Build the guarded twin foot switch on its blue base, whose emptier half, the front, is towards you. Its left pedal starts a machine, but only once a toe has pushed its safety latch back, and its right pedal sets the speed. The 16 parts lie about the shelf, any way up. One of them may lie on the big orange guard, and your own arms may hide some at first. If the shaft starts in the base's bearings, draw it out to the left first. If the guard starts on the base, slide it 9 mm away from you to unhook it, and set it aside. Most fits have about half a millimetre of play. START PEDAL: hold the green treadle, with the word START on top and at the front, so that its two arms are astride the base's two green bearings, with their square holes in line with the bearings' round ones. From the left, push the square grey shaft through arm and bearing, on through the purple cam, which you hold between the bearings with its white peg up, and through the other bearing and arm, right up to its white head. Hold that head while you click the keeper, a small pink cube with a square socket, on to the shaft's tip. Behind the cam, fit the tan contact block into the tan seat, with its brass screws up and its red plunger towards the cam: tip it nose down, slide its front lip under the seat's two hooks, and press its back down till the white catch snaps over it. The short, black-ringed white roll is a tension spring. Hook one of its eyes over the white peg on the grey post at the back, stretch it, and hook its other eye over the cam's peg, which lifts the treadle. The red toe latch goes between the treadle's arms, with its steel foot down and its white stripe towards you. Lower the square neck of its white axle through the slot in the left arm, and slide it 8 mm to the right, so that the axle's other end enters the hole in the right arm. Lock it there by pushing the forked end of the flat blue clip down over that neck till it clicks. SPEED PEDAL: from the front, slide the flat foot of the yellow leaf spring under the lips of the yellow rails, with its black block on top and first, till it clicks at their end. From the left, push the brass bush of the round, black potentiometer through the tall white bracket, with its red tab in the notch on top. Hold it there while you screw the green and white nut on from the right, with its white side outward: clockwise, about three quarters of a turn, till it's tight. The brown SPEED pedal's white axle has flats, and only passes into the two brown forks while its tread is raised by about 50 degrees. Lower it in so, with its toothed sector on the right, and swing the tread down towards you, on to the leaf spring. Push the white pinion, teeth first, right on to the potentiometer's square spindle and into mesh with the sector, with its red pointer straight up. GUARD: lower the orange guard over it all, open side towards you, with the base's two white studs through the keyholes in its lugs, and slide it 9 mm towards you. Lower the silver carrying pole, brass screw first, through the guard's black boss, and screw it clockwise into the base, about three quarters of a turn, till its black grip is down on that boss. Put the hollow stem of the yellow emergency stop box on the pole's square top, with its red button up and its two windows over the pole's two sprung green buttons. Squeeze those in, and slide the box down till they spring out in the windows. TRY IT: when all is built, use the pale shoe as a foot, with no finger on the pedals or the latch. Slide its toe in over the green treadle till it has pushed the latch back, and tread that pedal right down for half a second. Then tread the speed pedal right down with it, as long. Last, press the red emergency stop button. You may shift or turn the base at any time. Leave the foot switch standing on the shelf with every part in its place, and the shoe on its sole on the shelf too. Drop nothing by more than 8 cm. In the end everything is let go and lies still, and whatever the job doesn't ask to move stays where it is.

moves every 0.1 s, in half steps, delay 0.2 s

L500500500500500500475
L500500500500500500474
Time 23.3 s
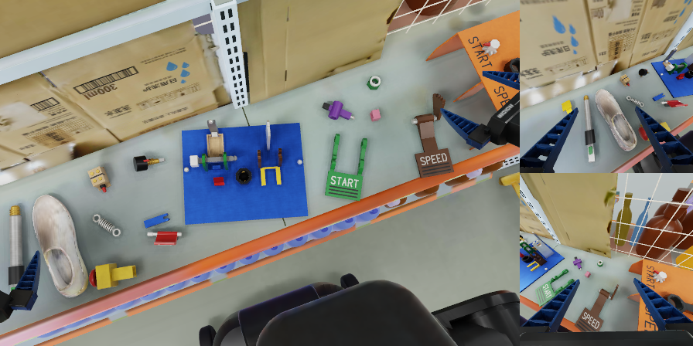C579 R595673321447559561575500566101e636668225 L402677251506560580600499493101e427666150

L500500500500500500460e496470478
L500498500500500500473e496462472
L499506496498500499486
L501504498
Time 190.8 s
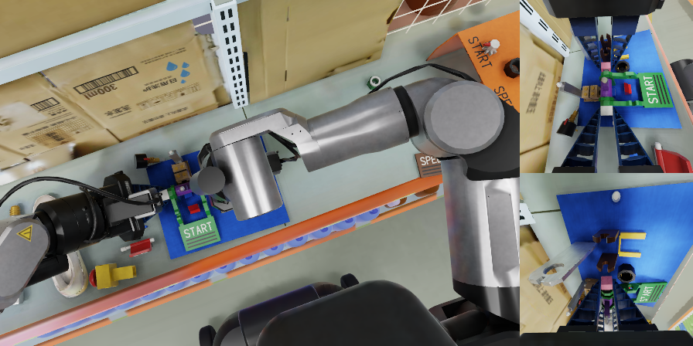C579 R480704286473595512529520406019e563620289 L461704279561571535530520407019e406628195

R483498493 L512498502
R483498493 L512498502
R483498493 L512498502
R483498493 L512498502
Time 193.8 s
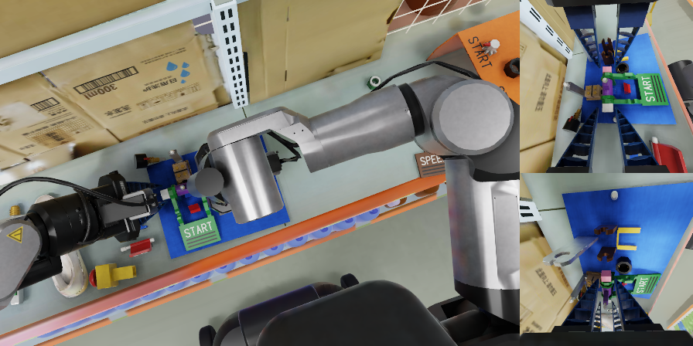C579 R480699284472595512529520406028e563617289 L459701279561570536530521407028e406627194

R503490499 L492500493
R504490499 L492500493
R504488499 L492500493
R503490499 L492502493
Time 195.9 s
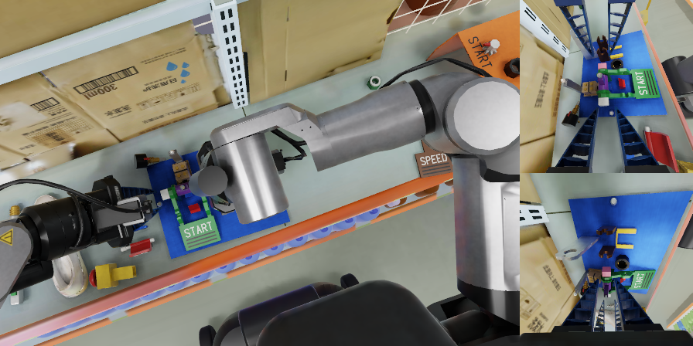C579 R481695284472595512529520406028e565615289 L457700272558576528517522404028e407623193

L422490434495562563500e508456507
L437486461496540545500e507470504
L472490489500516519500e504486501
L494498498
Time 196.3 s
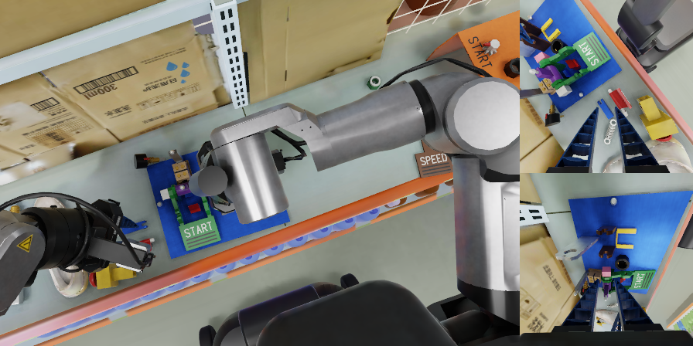C579 R481695284472595512529520406028e565615289 L445700259532594506471516406028e408617194

hold
hold
hold
hold
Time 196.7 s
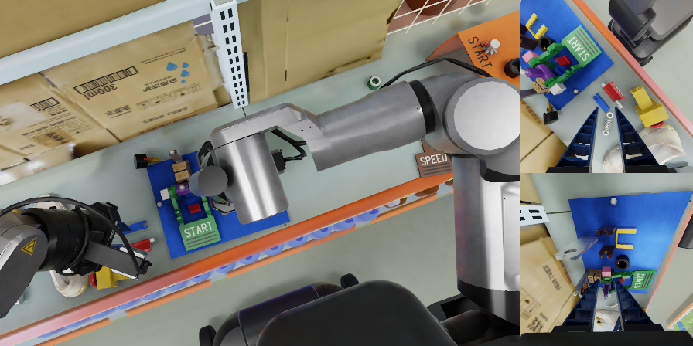C579 R481695284472595512529520406028e565615289 L443700258528596505466514407028e408616195

L486512506499508510500e502502515
L453536517496526532500e506506548
L430548528495540551500e513506573
L440532530497534543500e514502561
L474510517500516521500e508498528
L494502505
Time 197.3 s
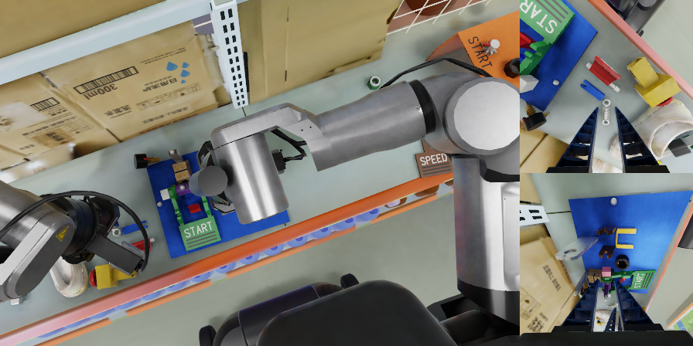C579 R481695284472595512529520406028e565615289 L432707262501600500445500417028e410616203

hold
hold
hold
L502506501499500497505
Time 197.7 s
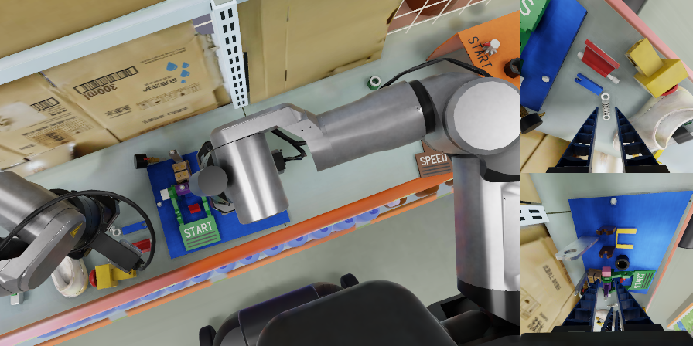C579 R481695284472595512529520406028e565615289 L431707263498600500444499417028e410616206

L502512501499498497505
L503512499
L501512498
L500512500
L501514498
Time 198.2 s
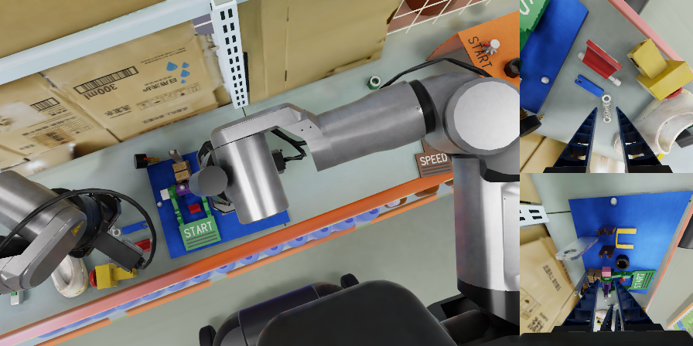C579 R481694284472595512529520406028e565615289 L431709263499600500444499417033e410617206

L501512498
L499512497
L498512499
L498510499
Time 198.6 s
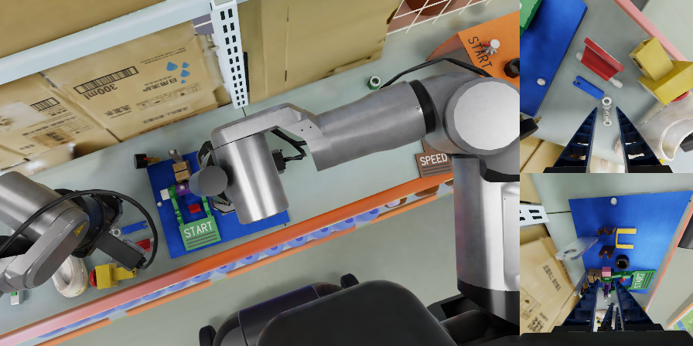C579 R481694284472595512529520406028e565615289 L431711263499600500444499417033e410618207

L501504498500500500467e503492503
L501502498500500500467e503490503
L500498500500500500481
L500500500500500500487
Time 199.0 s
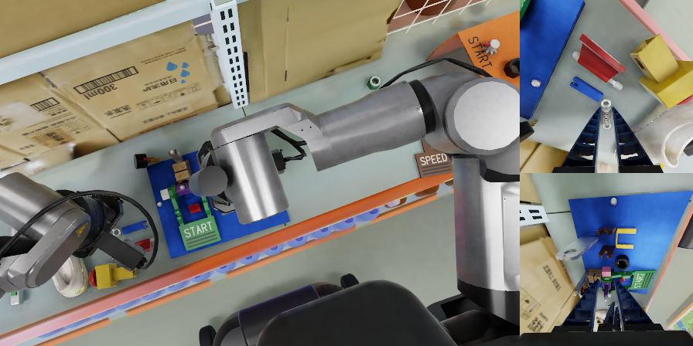C579 R481694284472595512529520406028e565615289 L431712263499600499444499417014e411617207

L500500500500500500487
L500500500500500500487
L500488500
L500476500
L499478502
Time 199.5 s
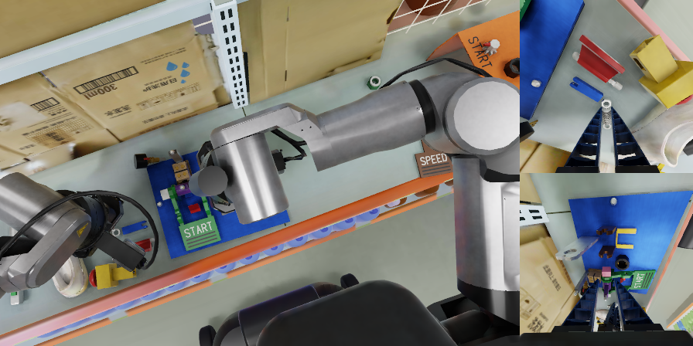C579 R481694284472595512529520406028e565615289 L431712263499600499444499417014e411617207

L501490503
hold
hold
hold
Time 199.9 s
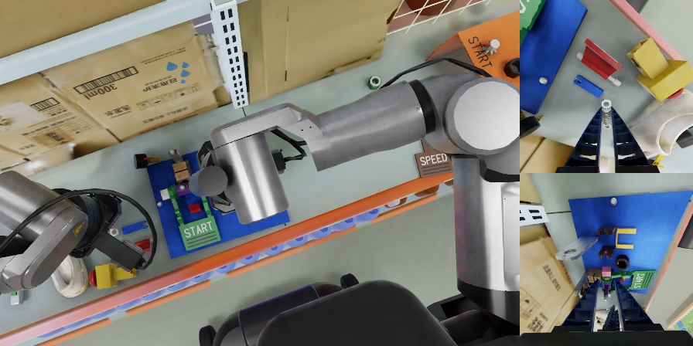C579 R481694284472595512529520406028e566614289 L431709263499600499444499417014e411616207

R517490505e522498503
R557468518e567492506
R590456526e601490505
R581464523e590492499
R539486510e545498497
R508498500
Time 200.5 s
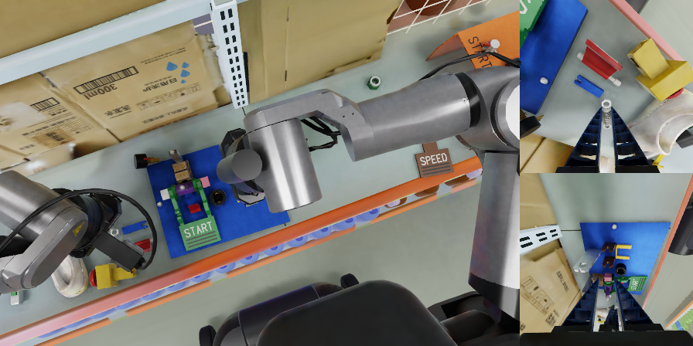C579 R493688288472595512529520407028e577613289 L431709263499600499444499417014e411616207

hold
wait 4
R515514505e516506501
R544536514e544514499
R554542515e553514498
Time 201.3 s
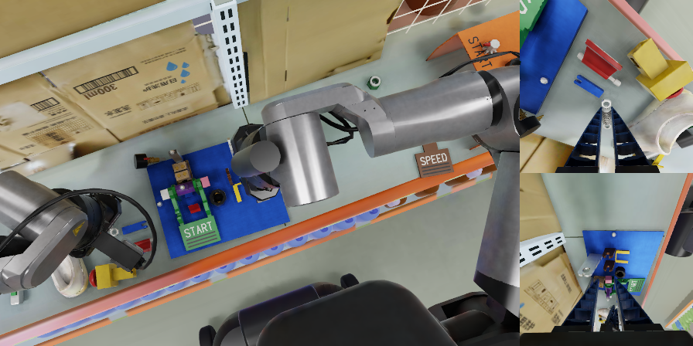C579 R496687288472595512529520406028e582613289 L431709263499600499444499417014e411616207

R534526506e530508497
R510508501
hold
hold
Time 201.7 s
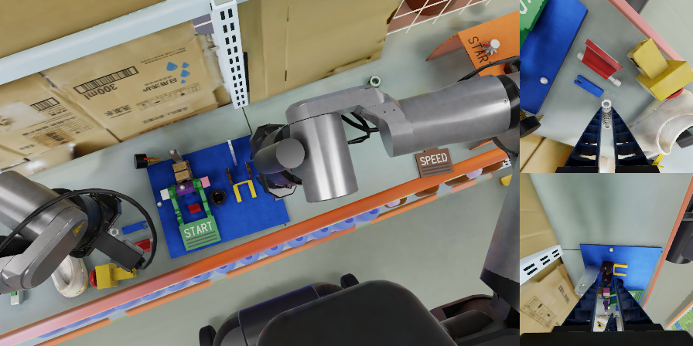C579 R503692290472595512529520406028e588615289 L431709263499600499444499417014e411615207

hold
L513492512501508498490e505496512
L549472545501526496490e520486544
L589450576501546496490e541474578
L612432585501558496490e560460590
L603432572503554499490e564454577
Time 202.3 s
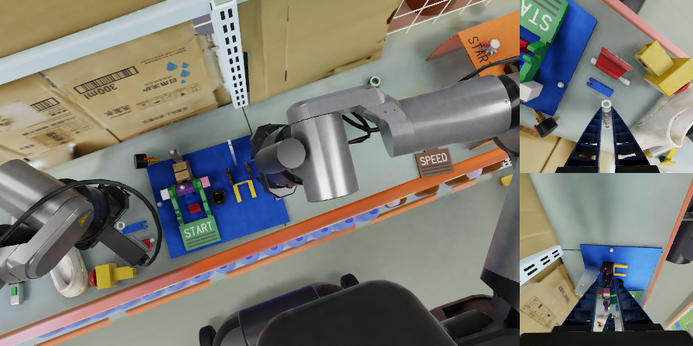C579 R504693290472595512529520406028e589615289 L441704271501600499430501428014e415612214

L569452547501536503490e550466549
L528480519501514503490e523486522
L503496503
hold
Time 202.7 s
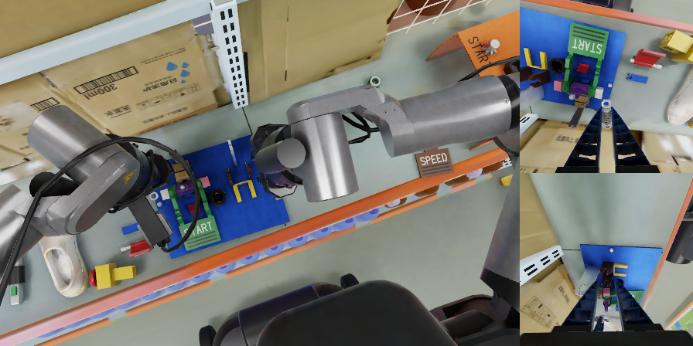C579 R504693290472595512529520406028e589615289 L455694281502600500414501449014e424607225

hold
hold
L523496520499514502490e520498523
L569488555501538503490e559492560
L586484560501542503490e571490566
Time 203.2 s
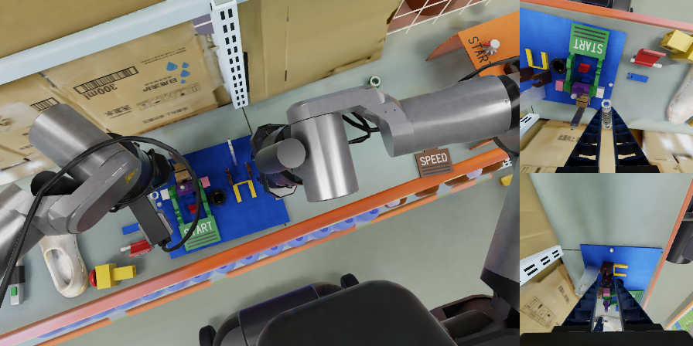C579 R504693290472595512529520406028e589615289 L456693282501600500412501452014e427606228

L549490532501522503490e542494534
L510498507
hold
hold
